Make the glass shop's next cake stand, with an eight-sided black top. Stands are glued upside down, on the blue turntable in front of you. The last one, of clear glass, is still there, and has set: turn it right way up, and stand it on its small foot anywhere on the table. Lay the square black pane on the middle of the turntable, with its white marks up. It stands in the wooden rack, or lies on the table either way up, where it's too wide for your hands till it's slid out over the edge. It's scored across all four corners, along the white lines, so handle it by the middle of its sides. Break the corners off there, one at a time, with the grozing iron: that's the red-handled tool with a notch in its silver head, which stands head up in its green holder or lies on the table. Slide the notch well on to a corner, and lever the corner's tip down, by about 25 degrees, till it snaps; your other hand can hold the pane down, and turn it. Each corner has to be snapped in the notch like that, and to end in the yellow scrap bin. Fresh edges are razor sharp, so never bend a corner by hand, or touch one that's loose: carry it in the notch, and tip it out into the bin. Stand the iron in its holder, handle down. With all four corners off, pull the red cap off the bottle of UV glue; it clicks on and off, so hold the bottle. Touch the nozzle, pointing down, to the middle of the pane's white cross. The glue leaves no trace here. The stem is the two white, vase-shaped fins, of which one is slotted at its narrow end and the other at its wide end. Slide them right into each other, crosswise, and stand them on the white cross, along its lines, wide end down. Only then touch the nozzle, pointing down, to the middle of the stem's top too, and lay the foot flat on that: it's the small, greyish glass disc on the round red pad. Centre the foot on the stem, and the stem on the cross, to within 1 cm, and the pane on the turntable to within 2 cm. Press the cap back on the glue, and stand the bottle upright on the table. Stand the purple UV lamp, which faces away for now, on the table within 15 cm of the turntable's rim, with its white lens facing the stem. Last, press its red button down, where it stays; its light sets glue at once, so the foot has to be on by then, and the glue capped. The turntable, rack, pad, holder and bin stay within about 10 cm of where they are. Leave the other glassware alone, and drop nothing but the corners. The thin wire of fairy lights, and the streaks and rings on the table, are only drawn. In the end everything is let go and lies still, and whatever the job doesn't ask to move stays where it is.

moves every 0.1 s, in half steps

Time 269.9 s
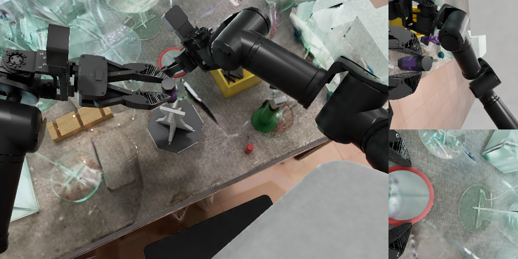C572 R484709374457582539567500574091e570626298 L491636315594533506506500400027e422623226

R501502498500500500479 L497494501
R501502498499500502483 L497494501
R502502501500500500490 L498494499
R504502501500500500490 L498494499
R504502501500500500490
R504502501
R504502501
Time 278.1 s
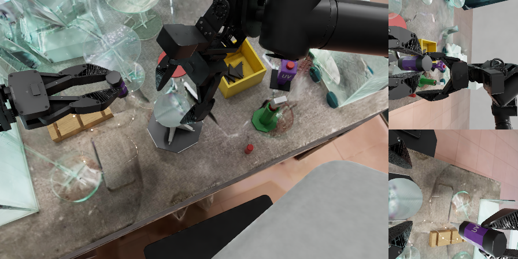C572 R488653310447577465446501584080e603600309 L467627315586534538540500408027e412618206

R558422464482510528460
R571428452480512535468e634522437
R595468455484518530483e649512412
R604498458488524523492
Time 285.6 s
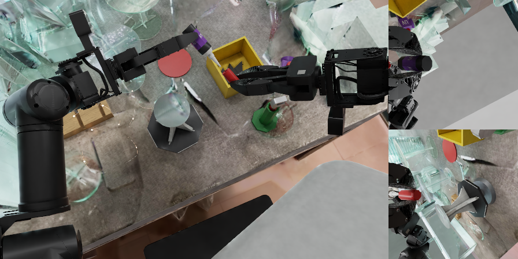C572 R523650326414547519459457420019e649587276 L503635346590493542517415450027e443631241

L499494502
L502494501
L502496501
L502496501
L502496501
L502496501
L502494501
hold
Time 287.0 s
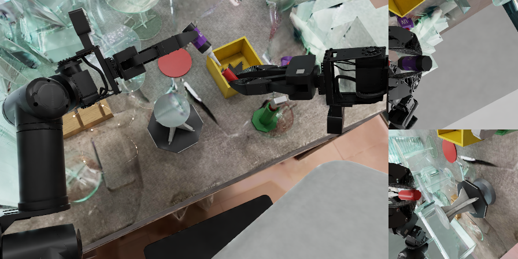C572 R522650327414547519459457420019e649588276 L503635346590493542517415450027e443631241

R488490511
R488490511498500499490
R491492508
R491488510
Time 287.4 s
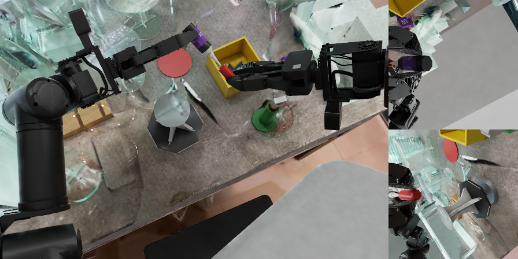C572 R520649328414548519458457420019e648590278 L503635346590493542517415450027e443631241

R491492508
R489490509
R489490509
R491490508
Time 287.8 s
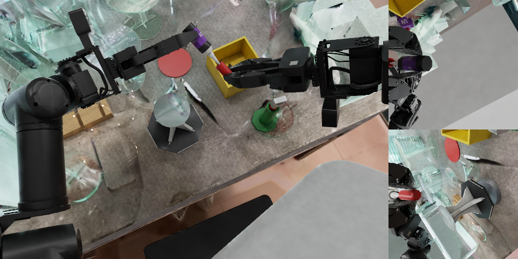C572 R519648330414548519458457420019e647591279 L503634346590493542517415450027e443631241

R491490508
R489492507
R489490509
R489490509
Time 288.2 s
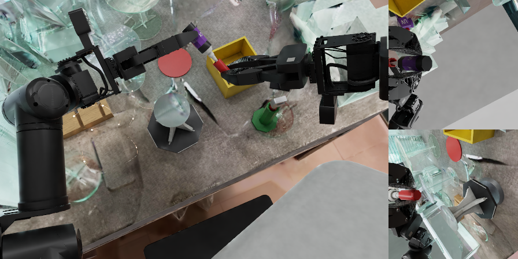C572 R517647331414548519458457420019e646593280 L503634346590493542517415450027e443631241

R489490509
R489490509
R489490509
R491490508
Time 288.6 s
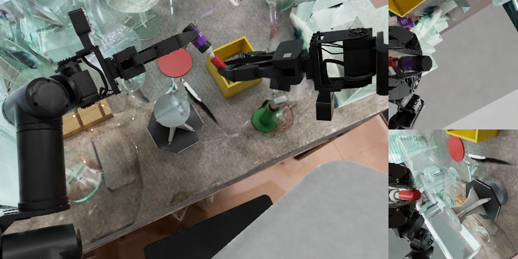C572 R516646332414548519458457420019e644594282 L503634346590493542517415450027e443631241

R489490507
R489490509
R489488509
R489488507
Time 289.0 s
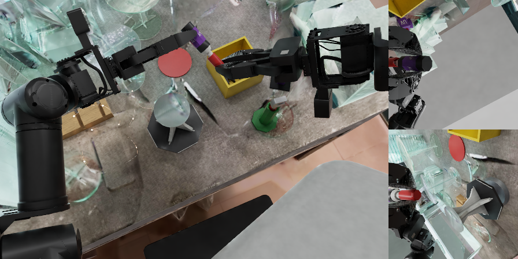C572 R515646333415549518458457420019e643595283 L502634346590493543517415450027e443631241

R489486509 L505502497
R486486510 L506502496
R486482512 L508502494
R489484507 L511502493
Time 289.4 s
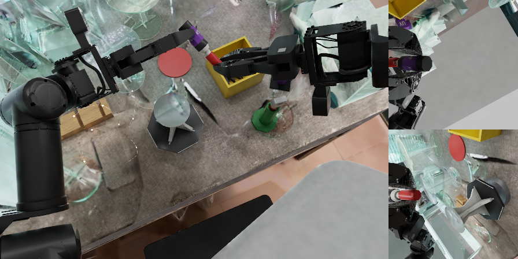C572 R514646334415549518458457420019e642597284 L501634347590493544518415450027e442631241

R500500500500500500490 L513502492
L513502492
L513502492
L511502493
L511502493
R494494504501500503490 L511502491
R491492508501498504490 L511502493
R491492508 L511502493
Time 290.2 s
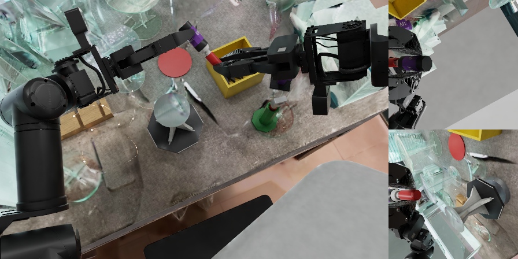C572 R513646334414549517459456420019e642597284 L501635347590494544518415450027e442631241

R488488511501500504490 L513500492
R486484512502498507490 L513500492
R485482514504498508490 L516500490
R486482512502500507490 L516500489
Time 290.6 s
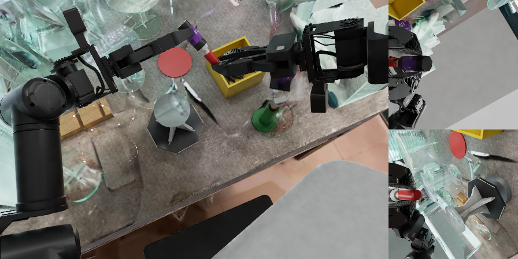C572 R512646335413548515461455419019e641598285 L501634347589494544519415450027e442631241

R485480514502500507490 L516502489
R484476518503500509490 L518502489
R484476516504500508490 L519502487499506497490
R490482511504502506490 L519504487499506497490
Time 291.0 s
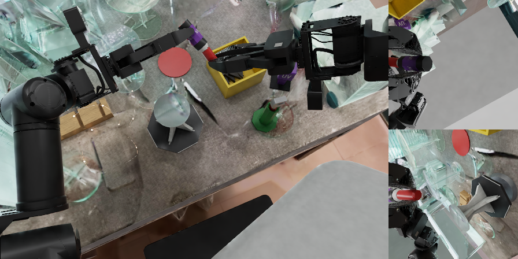C572 R511645336412545514463454419019e640599285 L501634347590493544518416450027e442631241

R498490506 L514506490
R501492503 L516506489
R504494501 L514506490
R501494503 L513506492
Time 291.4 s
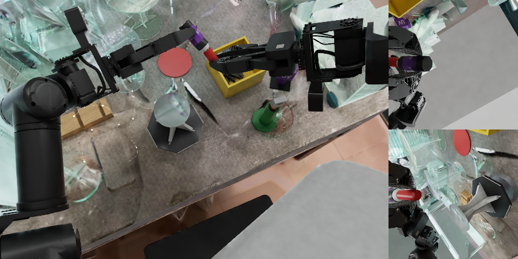C572 R511644335411544515464454419019e641598285 L502633347590492543517416449027e442631241

R501496504 L511508493
R498494506 L509508492
R498494506 L509508492
R498494506 L509506492
R498494506 L509506492
R498494506 L509506492
R498494506 L509506492
R498494506501500503530 L509506492
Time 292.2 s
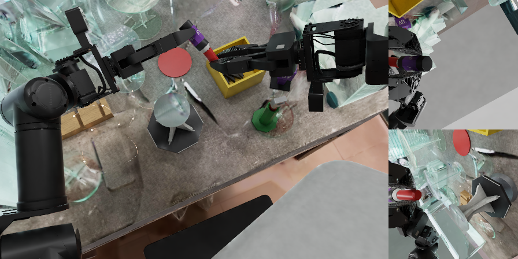C572 R511645335411544515464454419019e641598285 L502634347590492543517415449027e442631241

R498494506501500503530 L509506492
R499496504500500500526 L508506494
R498498499500500500511
R497496501
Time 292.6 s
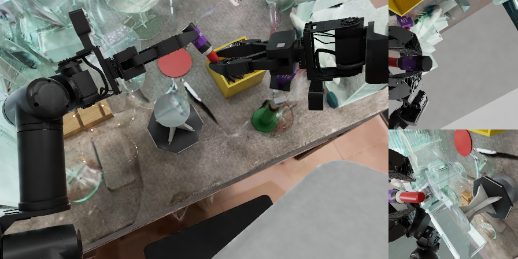C572 R512644336411543515464455419047e641598285 L503634346591492542516415450027e443631241

hold
hold
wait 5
R492494506
R483488513
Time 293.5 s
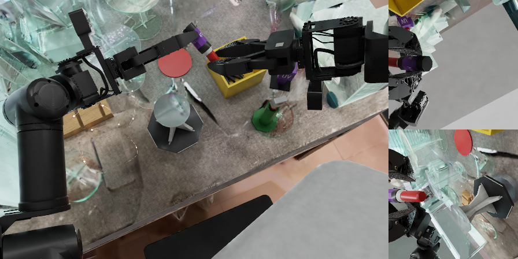C572 R510644337411543515464454419047e640599285 L503634346591493542516415450027e443631241

R478478522
R474476527
R477478524
R481482519
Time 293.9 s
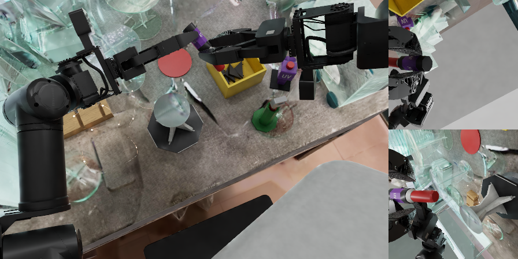C572 R506640341411543515464454419047e636602289 L503634346591493542516415450027e443631241

R490490511
R496496505
R501500503500500500460
R502500501500500500460
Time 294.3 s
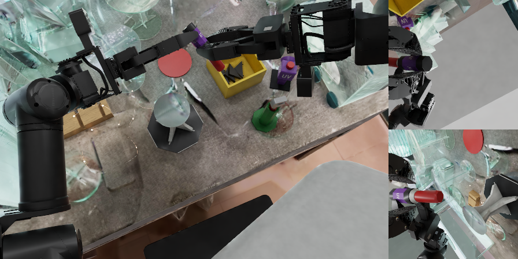C572 R505639341411543515464454418033e635602290 L503634346591493542516415450027e443631241

R502500501500500500461
R501500503500500500473
R501500503500500500473
R501500503500500500473
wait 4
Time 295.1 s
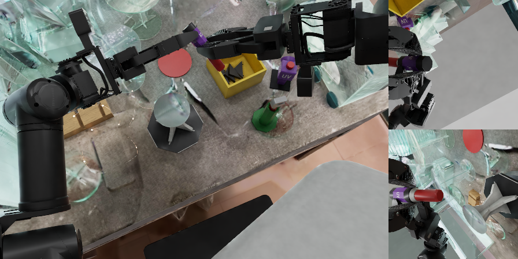C572 R505639341411543515465454418027e635602290 L503634346590493542516415450027e443631241

L500500500500500500523
L500500500500500500523
L500500500500500500519
L499502502500500500508
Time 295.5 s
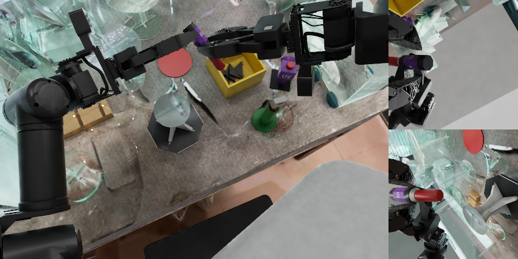C572 R505639342411543515464454418027e635602290 L503634346591493542516415450047e443631241

hold
hold
hold
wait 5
R508502496497508508490 L495500496
